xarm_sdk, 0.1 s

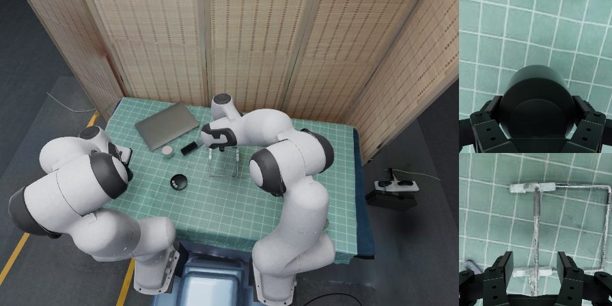R 509 19 112, -1 0 -100, -100 -4 1, 45. L 320 462 108, 0 0 -100, -100 -1 0, 67. Camera -137 -45 1171, 49 2 -87, 8 -100 2
right.set_servo_cartesian([508.7, 18.9, 112.4, 179.3, -0.2, -87.9])
right.set_gripper_position(451)
left.set_servo_cartesian([319.7, 462.5, 108.5, -179.8, 0.0, -89.4])
left.set_gripper_position(672)

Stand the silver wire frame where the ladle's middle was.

right.set_servo_cartesian([508.9, 20.0, 102.9, 179.5, -0.2, -87.9])
right.set_gripper_position(450)
left.set_gripper_position(277)
